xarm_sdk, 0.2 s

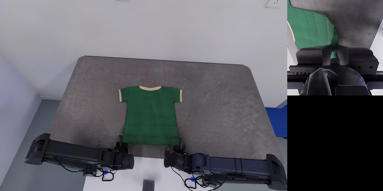R 136 -130 72, 64 23 -73, -74 -5 -67, 11. L 127 133 74, 66 -17 -73, -74 -2 -67, 11. Camera -138 25 972, 55 4 -83, 8 -100 1
right.set_servo_cartesian([136.0, -129.8, 72.3, -137.7, 8.2, -78.8])
right.set_gripper_position(109)
left.set_servo_cartesian([126.9, 133.0, 73.6, -137.6, -8.1, -95.7])
left.set_gripper_position(111)

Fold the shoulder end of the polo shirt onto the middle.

right.set_servo_cartesian([135.9, -130.2, 72.0, -137.7, 8.2, -78.8])
right.set_gripper_position(403)
left.set_servo_cartesian([127.1, 133.3, 73.4, -137.6, -8.0, -95.7])
left.set_gripper_position(402)
